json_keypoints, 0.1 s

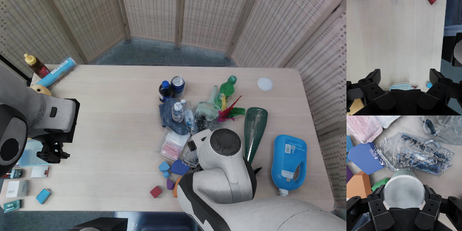R 288 -160 81, -6 -4 -100, 46 -89 0, 64. L 326 254 300, -2 -2 -100, -100 -2 2, 85. Camera 192 -26 854, 36 -1 -93, 3 -100 2
{"right": {"points": [295.2, -155.6, 200.5, 268.8, -122.6, 80.6, 307.5, -197.0, 80.9]}, "left": {"points": [328.8, 256.9, 419.6, 273.5, 253.3, 301.0, 378.4, 255.3, 298.4]}}

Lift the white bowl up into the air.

{"right": {"points": [291.4, -156.0, 249.6, 275.7, -139.2, 129.7, 296.4, -178.4, 129.7]}}
